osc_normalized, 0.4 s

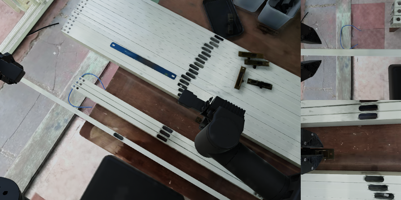R 441 -85 83, 0 -1 -100, 100 -2 0, 16. L 241 620 110, 0 5 -100, -100 -1 0, 35. Camera 230 29 934, 21 12 -97, 50 -87 0

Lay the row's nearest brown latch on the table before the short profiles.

[-0.108, -0.022, -0.198, -0.001, 0.007, 0.012, 1.00, 0.000, 0.000, 0.000, 0.000, 0.000, 0.000, 0.33]
